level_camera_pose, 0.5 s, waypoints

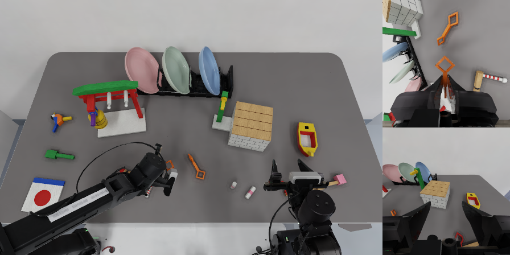R 289 690 231, -3 34 94, 100 1 2, 73. L -98 783 263, 22 78 58, -31 62 -72, 9. Camera 880, 1 89 45, 100 -1 0
R572673308497534594600501502073 L476696316522578558469562428009

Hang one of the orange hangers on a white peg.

L467688324524556579528574439000
